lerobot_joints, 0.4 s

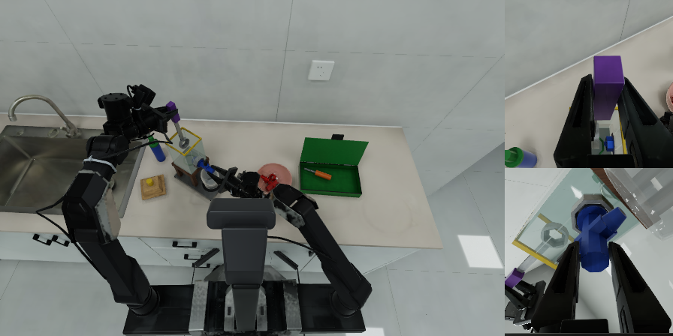R joints 46 142 -74 -74 10 129, 410 131 140, 56 82 2, -59 42 -69, 20. L joints -3 97 -102 17 -30 10, 470 229 397, 78 -53 -32, -56 -83 1, 18. Camera -95 -14 981, 52 -1 -85, 0 -100 1
{"right_j1.pos": 46.1, "right_j2.pos": 142.1, "right_j3.pos": -74.2, "right_j4.pos": -74.3, "right_j5.pos": 9.5, "right_j6.pos": 128.6, "right_grip.pos": 19, "left_j1.pos": -3.1, "left_j2.pos": 97.2, "left_j3.pos": -102.0, "left_j4.pos": 16.7, "left_j5.pos": -30.1, "left_j6.pos": 10.5, "left_grip.pos": 17}

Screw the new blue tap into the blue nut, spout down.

{"right_j1.pos": 46.1, "right_j2.pos": 142.1, "right_j3.pos": -74.3, "right_j4.pos": -74.2, "right_j5.pos": 9.6, "right_j6.pos": 130.1, "right_grip.pos": 0, "left_j1.pos": -2.4, "left_j2.pos": 97.8, "left_j3.pos": -110.7, "left_j4.pos": 22.3, "left_j5.pos": -31.1, "left_j6.pos": 9.6, "left_grip.pos": 0}
